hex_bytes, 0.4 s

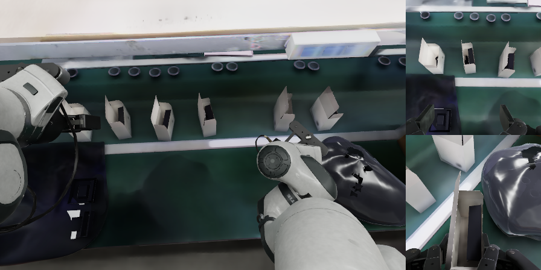R 304 746 301, 46 81 36, 62 0 -78, 47. L -293 480 268, -2 89 45, 100 0 6, 89. Camera 852, 0 89 45, 100 0 0

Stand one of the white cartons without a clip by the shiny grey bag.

7D58008357FE7F88037A8800800800800800800000
